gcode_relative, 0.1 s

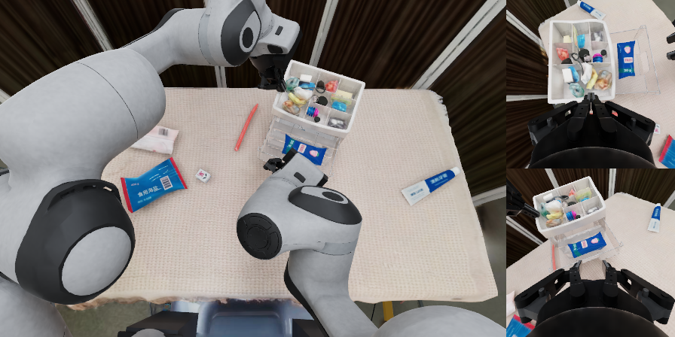R 464 -103 210, 58 -28 -76, -58 -80 -15, 42. L 696 -58 245, -2 -40 -92, -92 37 -14, 1. Camera 228 3 842, 36 0 -93, 5 -100 2

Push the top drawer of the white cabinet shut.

T1 G91 G1 X-1.0 Y2.4 Z-5.1 A-2.2 B-0.7 C3.5 S42.6
T2 G91 G1 X0.0 Y0.0 Z0.0 A0.0 B0.0 C0.0 S0.0
